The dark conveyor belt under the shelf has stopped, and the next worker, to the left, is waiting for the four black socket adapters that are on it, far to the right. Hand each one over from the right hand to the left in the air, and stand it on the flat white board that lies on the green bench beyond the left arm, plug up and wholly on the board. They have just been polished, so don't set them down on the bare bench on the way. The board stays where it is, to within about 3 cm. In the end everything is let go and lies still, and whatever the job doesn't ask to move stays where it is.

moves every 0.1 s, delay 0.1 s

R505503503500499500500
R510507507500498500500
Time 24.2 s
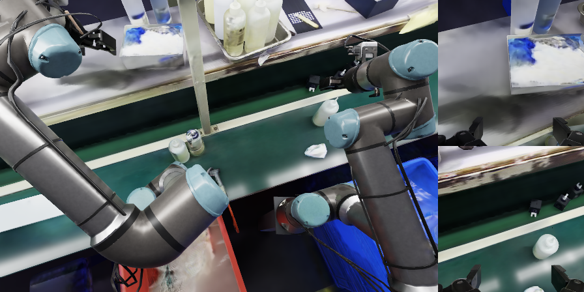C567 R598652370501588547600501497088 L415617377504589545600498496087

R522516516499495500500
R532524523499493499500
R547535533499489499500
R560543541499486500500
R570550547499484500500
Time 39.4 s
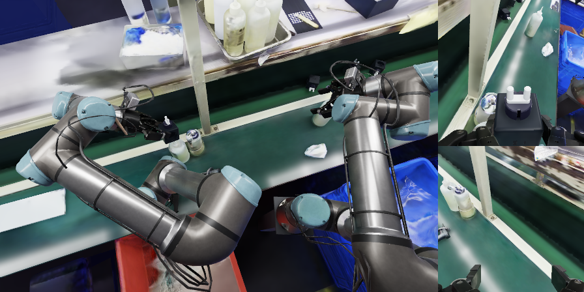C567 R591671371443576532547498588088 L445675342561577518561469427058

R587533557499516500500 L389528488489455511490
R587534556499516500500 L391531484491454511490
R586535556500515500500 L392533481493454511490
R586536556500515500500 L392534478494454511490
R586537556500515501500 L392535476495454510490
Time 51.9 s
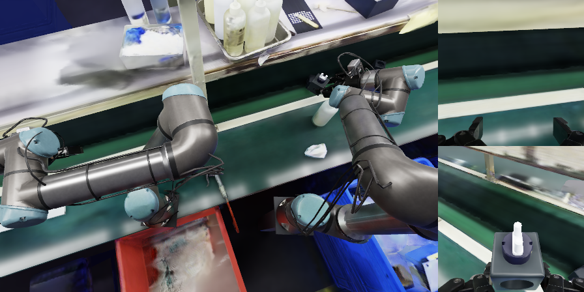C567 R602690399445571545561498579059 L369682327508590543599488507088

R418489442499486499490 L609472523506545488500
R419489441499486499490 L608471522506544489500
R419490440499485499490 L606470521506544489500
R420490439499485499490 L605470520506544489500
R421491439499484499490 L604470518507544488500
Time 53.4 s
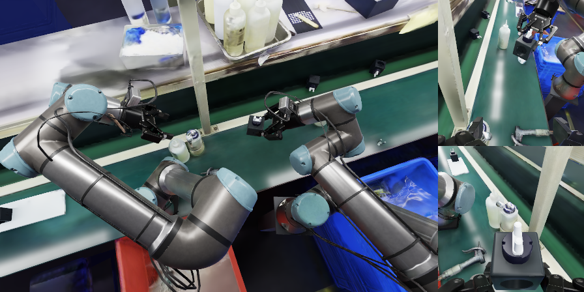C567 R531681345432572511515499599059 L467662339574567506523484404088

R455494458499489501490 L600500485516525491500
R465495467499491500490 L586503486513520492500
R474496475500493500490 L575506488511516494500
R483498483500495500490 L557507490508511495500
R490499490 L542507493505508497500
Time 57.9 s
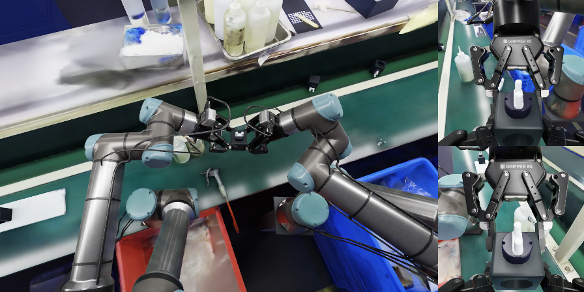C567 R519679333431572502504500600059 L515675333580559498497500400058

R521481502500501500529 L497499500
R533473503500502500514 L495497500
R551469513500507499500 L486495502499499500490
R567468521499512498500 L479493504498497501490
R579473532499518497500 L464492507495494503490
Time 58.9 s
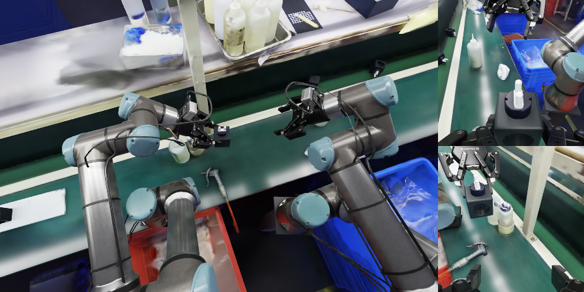C567 R554667349437575520531500595088 L494673337577564501511488401058

R595503556499528499500 L393498512481471510490
R595508557500528500500 L391501511481470510490
R594514558500528500500 L389505508482467510490
R593519559500528500500 L388508506483466510490
R591524559499527499500 L388513502485463510490
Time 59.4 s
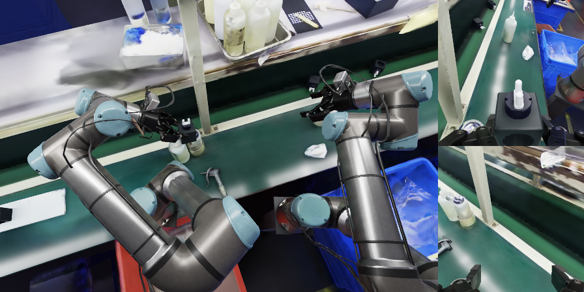C567 R582669366446575537557501582088 L462673342567573511543473414058

R590528559499527499500 L388516499486461510490
R589532559498526499500 L388521494488459510490
R588534559498526499500 L389524491489458511490
R588536559498525500500 L390529486491457510490
R588536558499525500500 L392531483492456510490
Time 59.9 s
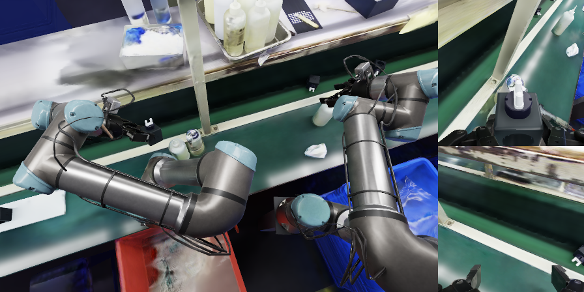C567 R611679386460577550579501562088 L425680341550582527579470447058

R588536558499525500500 L393533480494456510490
R589536557499525500500 L393534478495455510490
R589537556499525501500 L393534477496455510490
R589538555500525501500 L392533476497455510490
R589540554500525501500 L392532477497456510490
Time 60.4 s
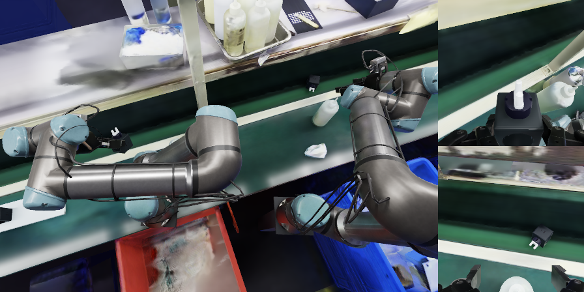C567 R635688402472577557591502541088 L396689336527588540596477485058

R589541553501525501500 L391530477498456510490
R588543552501525500500 L391529477498457510490
R588545551501525500500 L390528478499457510490
R587547552501524500500 L390527478499457510490
R586548552501524500500 L390526479500457510490
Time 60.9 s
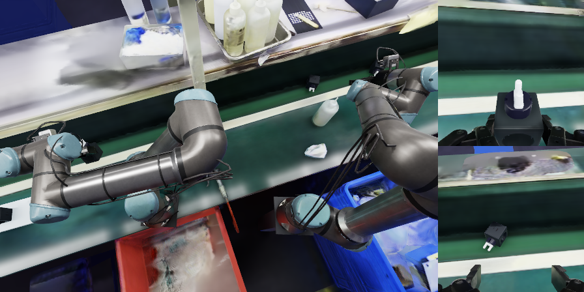C567 R661701418488576563599502517088 L363698329499590543595487530058

R585548554501524500500 L392525479501457511490
R583548556501524500500 L394524479502458511490
R581547559501524500500 L398524479502459512490
R580546561501524499500 L401524479503460512490
R578545564500523499500 L403525479503460512490
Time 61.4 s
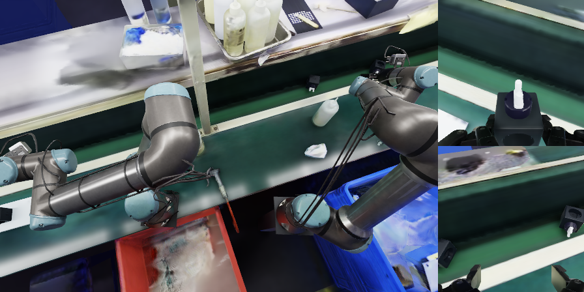C567 R686715435504576565600502492088 L331706322470588537574496568058

R576545565500523499500 L404525479504460512490
R570542563500521499500 L403526478504459513490
R565539561501519499500 L403527478505458514490
R555534553501516499500 L405527479505459515490
R547530547501514499500 L406526480505459515490
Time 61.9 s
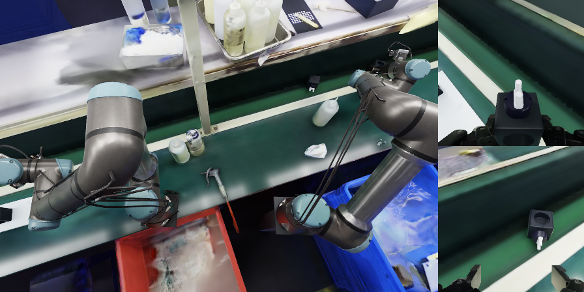C567 R708727454519575563595501470088 L302714315447582522539501592058

R536524536500511499500 L416523484504464514490
R527519528500508500500 L426521486503467513490
R517513519500505500500 L442517490503474511490
R510508511 L455513493502480509490
R505505506 L470508495501487507490
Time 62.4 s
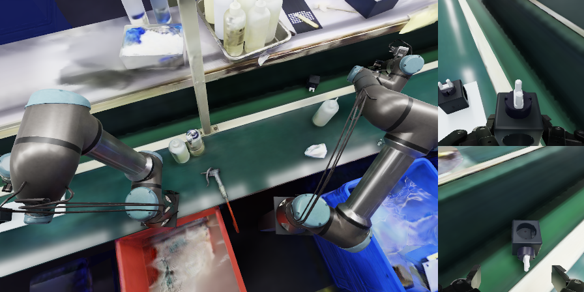C567 R717733464525575561592500461088 L279720311432573504506500600058

R502503503 L482504497501492504490
R500502502 L490502498500496503490
R500502501 L495501499
L497500499
hold
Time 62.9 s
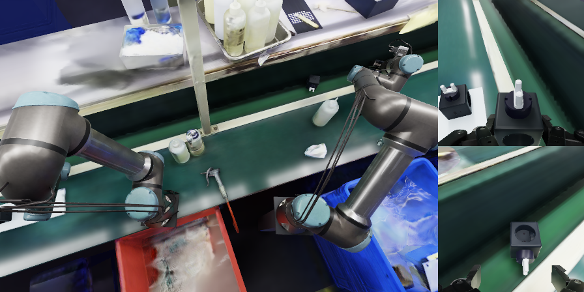C567 R717733465526575561592501461088 L275722310429571499499500600058

hold
hold
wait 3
R502501501 L500502495500499500490
R504502503 L500504489500497501490
R510505508499499500500 L499509474499493503490
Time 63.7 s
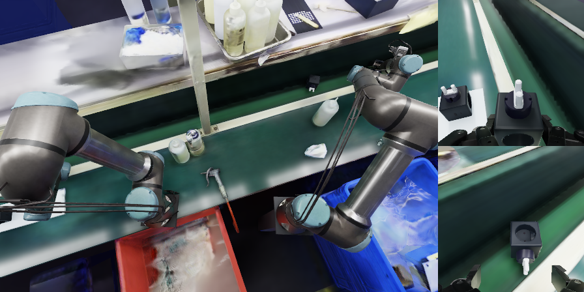C567 R717734465526575561592501461088 L274721310429570499499500600058

R516507513 L499514461499489505490
R522511519498498500500 L498521449499486507490
R526515524 L497525441499484509490
R526517527 L497529441499484509490
R525519529498498500500 L496532443499485509490
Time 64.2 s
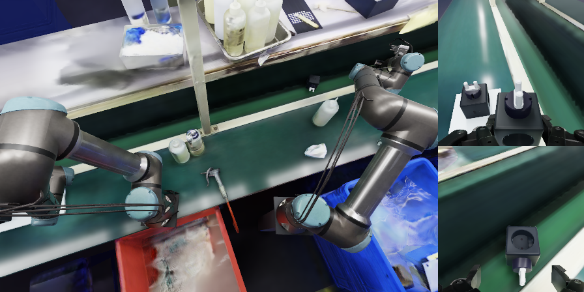C567 R723737470525576560593500462088 L273727297425565489486501599058

R521519528 L496534450499488508490
R518519527 L496535457499490506490
R515517524 L496535467500493505490
R512516521 L496535475500495503490
R510513518 L497531483500496502490
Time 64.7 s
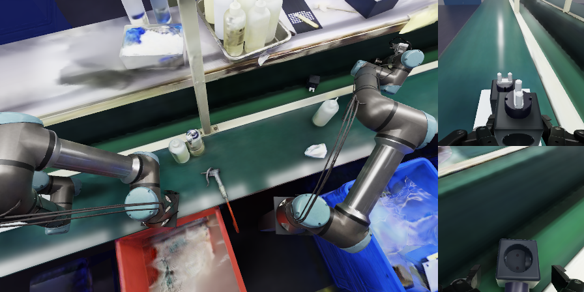C567 R728742478524577560593500463088 L272737283422560480475500597058

R508511515 L497527488
R505510512 L498521493
R504509509 L499517495
R502506506 L499511497
R502503503 L500507498
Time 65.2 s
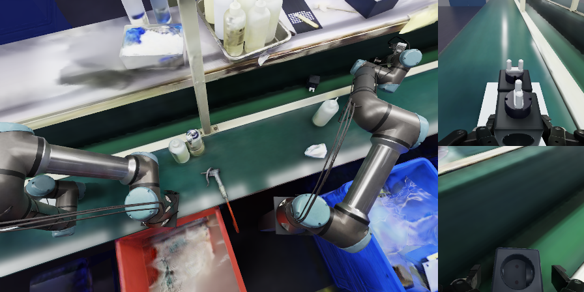C567 R730746482524577559593500463088 L271743281422559478473500596058

R501501501500500500460 L500504499
R500499500500500501460 L500502499
R500499500500500500460
hold
R501499500500500500460
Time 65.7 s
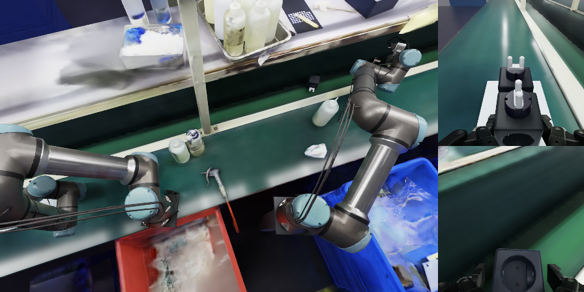C567 R730746482524577559593500463064 L271744280422559478473500596058

R501499500500500500460
R501499500500500500460
R501499500501500500460
R501499500501500500460
hold
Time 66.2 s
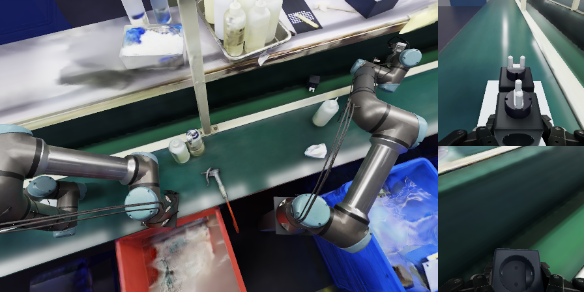C567 R730746482524577560593500463059 L271744280422559478473500596058

hold
hold
hold
hold
hold
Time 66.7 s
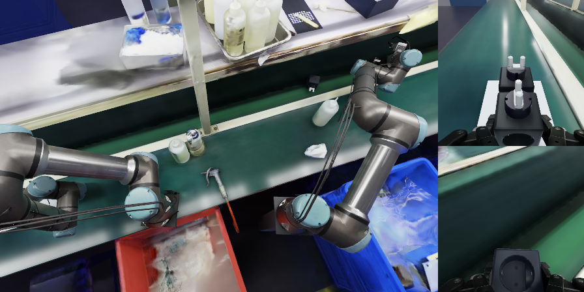C567 R731745482524576560593500463059 L271744280422559478473500596058

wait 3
R499496498 L500500501500500500530
R498491497 L500500501500500500530
R493483489500501502490 L502494501500500500530
R489474481500501503490 L504487501500500500530
R479465468501503506490 L509472503500501500529
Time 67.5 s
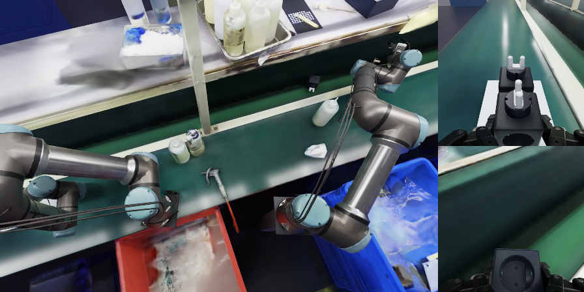C567 R729744481523577560593501463059 L271744280422559478473500596074

R471460456501504509490 L513459504500502499513
R460455443502506513490 L525444512498506496500
R451452434502507517490 L535433518497511493500
R443449428502509520490 L550428528495519488500
R437448424502510522490 L561427536494526485500
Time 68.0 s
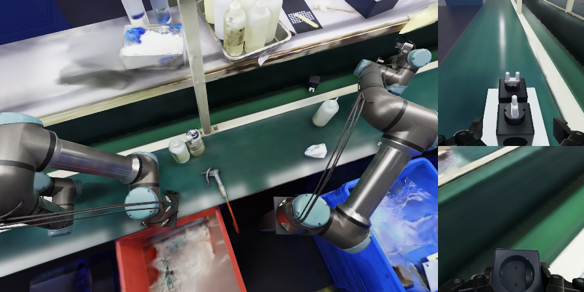C567 R719733466516579559590513458059 L278729284423562482479503598088

R432447424501510523490 L569431541493532483500
R429447425500511523490 L573436545493536483500
R425447428499511523490 L575443546494538484500
R422448431498511523490 L575447547494539485500
R417449436496511523490 L576452547495540486500
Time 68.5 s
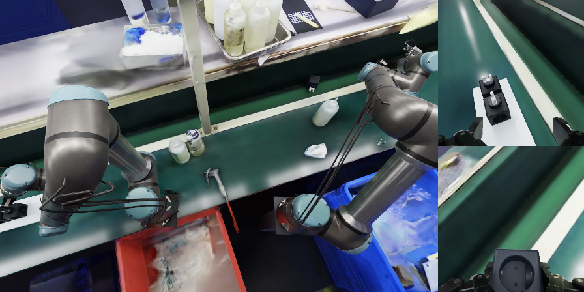C567 R698717443504581558579533449059 L298709296433574502515511598088

R413450441495511522490 L577455547496540487500
R409451446493510521490 L578457546496541488500
R405452451492510520490 L579460546497542488500
R402454456490510519490 L583464546497543488500
R400456459489510518490 L586467545497544488500
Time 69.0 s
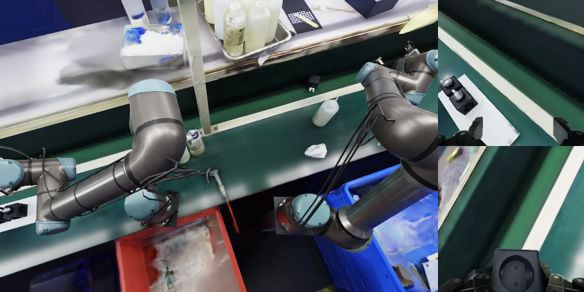C567 R672703427491584553564545438059 L320696310450583524556510582088

R398459462489510517490 L591471544498544487500
R397461464488509517490 L594474542498545487500
R395465464488509517490 L598476540498545487500
R395468463487509517490 L601476538499545487500
R394472460487509517490 L603476535500546487500
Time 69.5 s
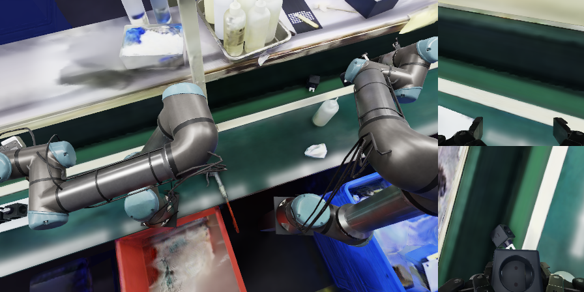C567 R641691416480588543549547426059 L348689322477589539587502548088

R395475458487509516490 L605475532500546487500
R395480454487509517490 L607474529502546488500
R396483451487509517490 L608473527503546488500
R398487447487509517490 L607471525504546488500
R399490445487509517490 L607470523505546488500
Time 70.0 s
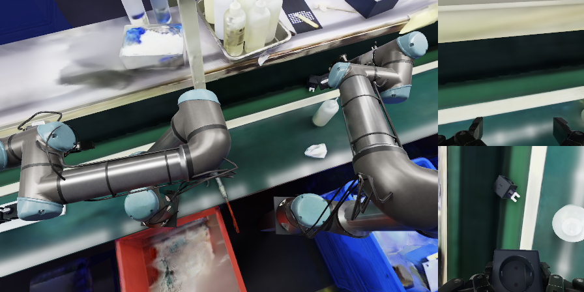C567 R609685403468589534533544416059 L379681332509590543599489503088

R400492442487509518490 L605469520507546488500
R401494440487508518490 L603469518508546488500
R402495439487508518490 L601469516509546488500
R402496438487508518490 L600469514509545488500
R403497437486507518490 L600470512510545488500
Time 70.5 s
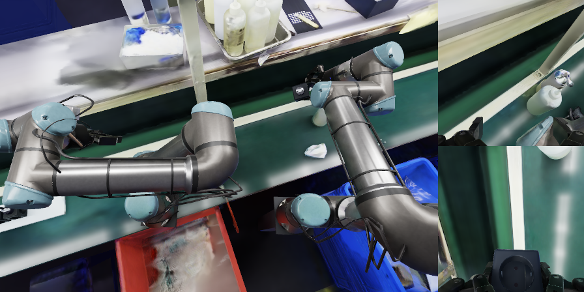C567 R579683386455586525517536408059 L410672338540584538587479455088

R403496437486507518490 L601471510511545488500
R403496436485507519490 L605474508512545489500
R403495436484506519490 L607477507513544489500
R404494436483506519490 L611481506515543489500
R404493435483505519490 L614484505515542490500
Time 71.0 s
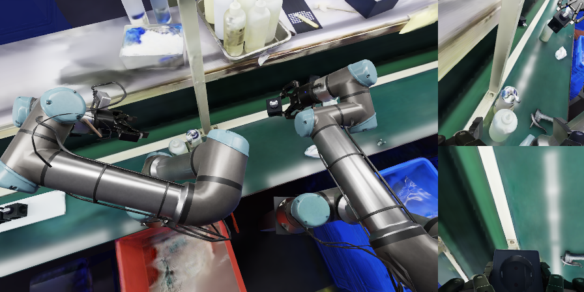C567 R550682367441579516505523403059 L441665342564574523554478419088

R410493438483504518490 L615488504516541490500
R415492440484504517490 L617492503517539490500
R426492447485503515490 L611497502516535490500
R436493453487502513490 L606500501515532490500
R450494462490501510490 L593503500513526491500
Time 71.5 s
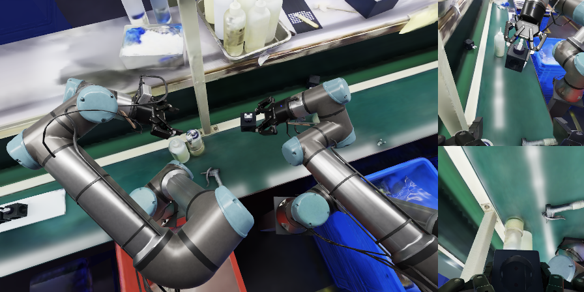C567 R525681350428569507497507400059 L475662344576565506516490402088

R462495470492501508490 L581505499511521493500
R475496480495501505490 L562507499508515495500
R485497488497500503490 L547508499505510496500
R492498494 L530506499503506497500
R496498497 L518505499501503498500
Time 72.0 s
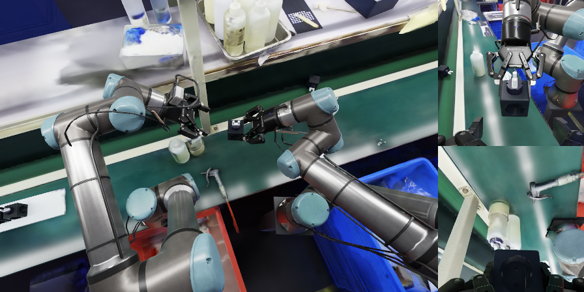C567 R515680343424565503496500400059 L496664344580560497497500400088

R498498498 L510503500
L505502500
L502501500
hold
hold
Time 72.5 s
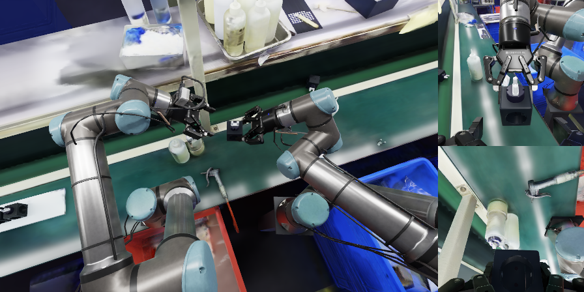C567 R515679343424565502497500400059 L497664344581559497496500400088

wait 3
L505503500
L511506499499499500500
L521513499498499499500
L530519498
L533521498
L534522497
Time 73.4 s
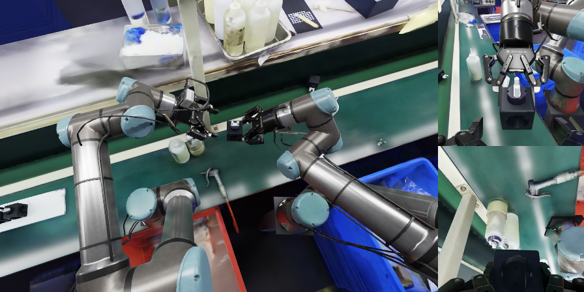C567 R515679343424565502497500400059 L502668343581558497497498400088

L530519497
L526517498
L520513498
L515510499
L510506499
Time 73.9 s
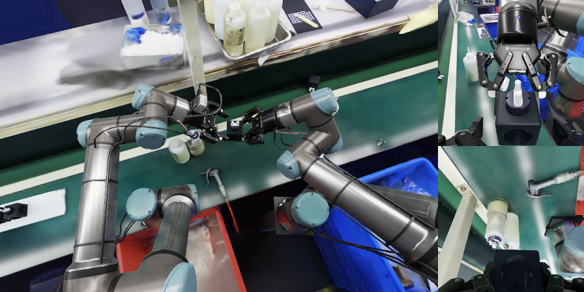C567 R515679343424565502497500400059 L510673343581558496497498400088

L506504499
L503502500499500500460
L501501500499500500460
L500500500499500500460
hold
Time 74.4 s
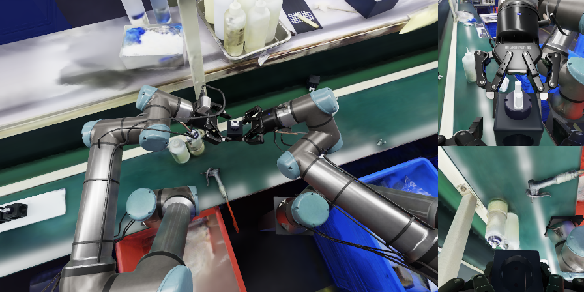C567 R515679343424565502497500400059 L512674343581558496497497400079

L500499500500500500460
L500499500500500500460
L500499500500500500460
L500499500500500500460
R500501500500500500530 L500499500500500500460
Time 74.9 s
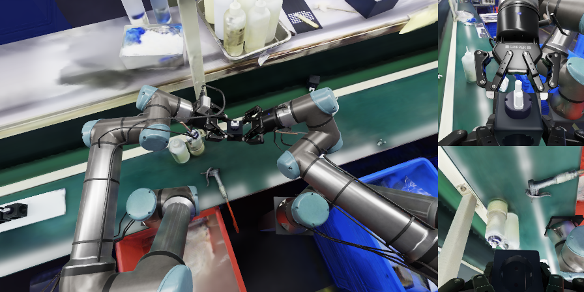C567 R515679343424565502497500400059 L512674343581558496497497400058

R501501500500500500530
R505498500500500500530
R509494500500500500530
R519487500500500500529 L497499500
R527478500501500500514 L493498500
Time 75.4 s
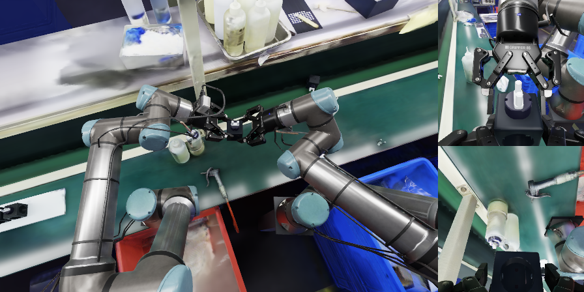C567 R516679343424565502497500400088 L512674343581558496497497400058

R543475507504499496500 L482496501499497501490
R556474513506498492500 L472494501497495502490
R569481523511496486500 L453493502494490504490
R578487532514495482500 L438493502491487505490
R581497540517493477500 L419494501488481506490
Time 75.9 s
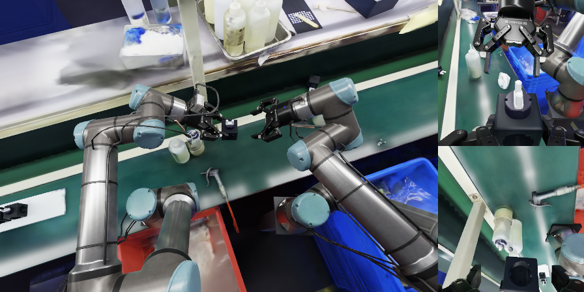C567 R531672347429570505499507400088 L504672343580559498503493400058

R583505546519492474500 L405495500485477507490
R579517552520490472500 L396497499484473507490
R576525556520489471500 L391498498483470508490
R569534560520488470500 L388502496482467508490
R563541563519488470500 L387504495482465508490
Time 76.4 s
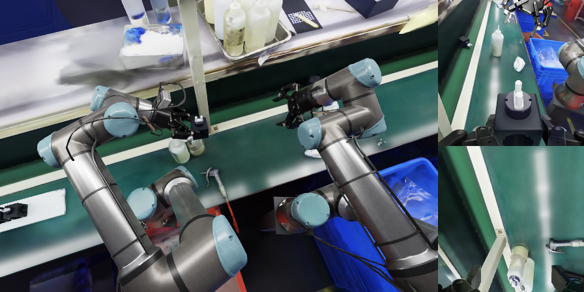C567 R555676362450585516512526404088 L473672344574566509530479407058

R557547565519488469500 L386509494483463508490
R553551567518488470500 L386513493484461508490
R550555567518487469500 L387519491485459509490
R548557567517487469500 L389524489486457510490
R546558567517487469500 L391528488488456510490
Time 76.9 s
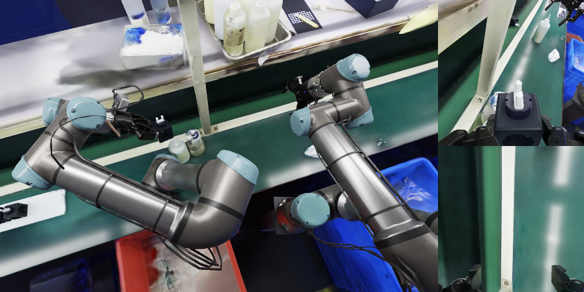C567 R571691382475592529534536413088 L439675343561575525565470431058

R545558567517487468500 L394532486489455510490
R544557567516487468500 L397535484491454510490
R543557568516487467500 L399537483492454510490
R544556568515487467500 L399538482493454511490
R545555568514487467500 L399538481494454511490
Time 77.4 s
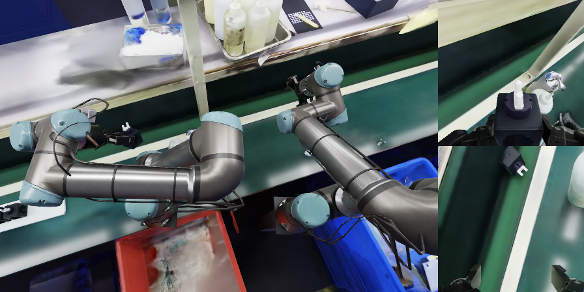C567 R584708403501590544558535426088 L407685339537584540592473472058

R549552566513487468500 L397537481495454511490
R552550565511488468500 L395536480496454511490
R557547561510489470500 L393534480497454511490
R560544558509489472500 L391533479498453511490
R558538553507491476500 L391531479498454511490
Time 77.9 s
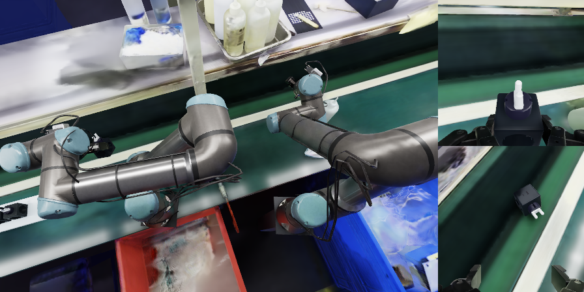C567 R599723423522580556576522439088 L376696333505589546597484519058

R556534547506492479500 L392530479499454511490
R549528540505494483500 L396529479500456511490
R543524534504495485500 L400527480501457511490
R533518526503496489500 L406526480502459511490
R526514520502497492500 L410526481503460511490
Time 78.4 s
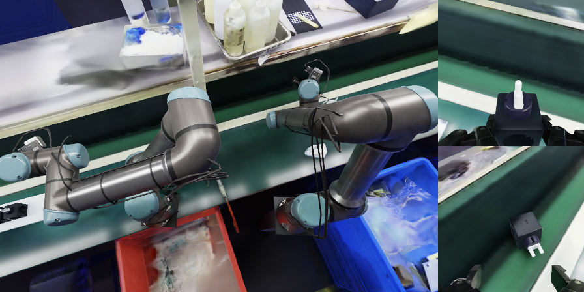C567 R615732437533570563584509446088 L341705326472588539576496564058

R517509513501498495500 L414525481503460511490
R511506508500499497500 L416525481504461512490
R506503504 L417526481504460512490
R503502502 L418526480504460513490
L418527481504460514490
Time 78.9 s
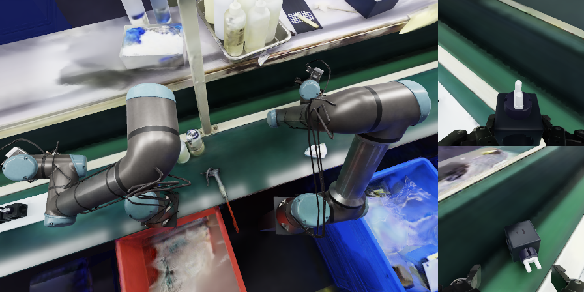C567 R618734440535569564585506447088 L318711321450583527548500588058

L419528481505459515490
L426525484504463515490
L433522486504466514490
L447518489503473512490
L459514492502479509490
